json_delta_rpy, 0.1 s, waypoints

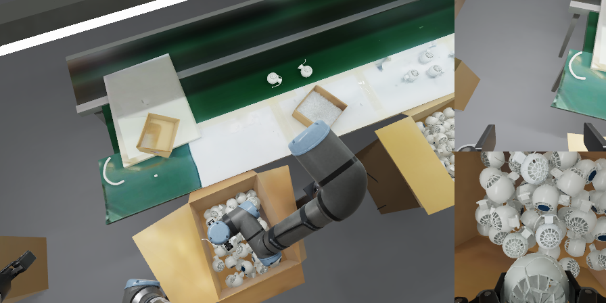R 124 25 100, 0 -1 -100, -100 -6 0, 60. L 372 537 544, 49 0 -87, 2 -100 1, 87. Camera 81 22 1379, 26 -18 -95, -57 -82 0

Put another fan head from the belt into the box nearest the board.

{"right": {"position": {"x": -63.2, "y": -17.7, "z": 0.7}, "rotation": {"roll": 0.0, "pitch": 0.0, "yaw": 6.3}, "grip": 0.23}}
